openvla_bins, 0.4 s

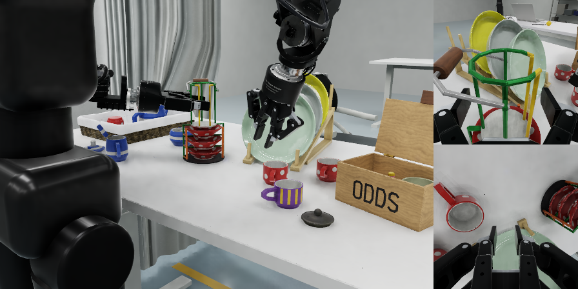R 100 -13 900, -20 76 62, -67 -57 48, 28. L -23 -99 1019, 98 9 18, 15 26 -95, 85. Camera 304, 0 -97 -26

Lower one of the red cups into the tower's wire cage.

190 148 90 89 108 67 88 91 129 123 128 128 128 247
